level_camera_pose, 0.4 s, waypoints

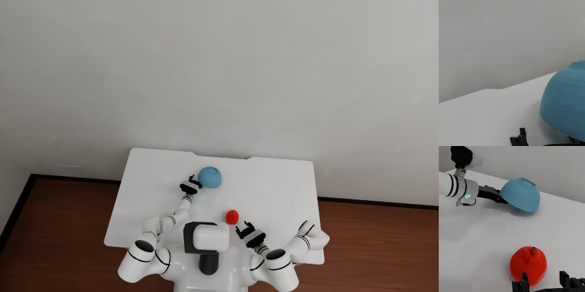R 134 1353 299, -39 61 68, 86 -1 50, 48. L -114 1440 602, 23 50 84, 93 14 -33, 61. Camera 1471, 1 87 50, 100 -1 0
R534838325461561568586499550048 L472860401523550584593514467061

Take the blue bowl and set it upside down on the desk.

L468861393522553582595508469062
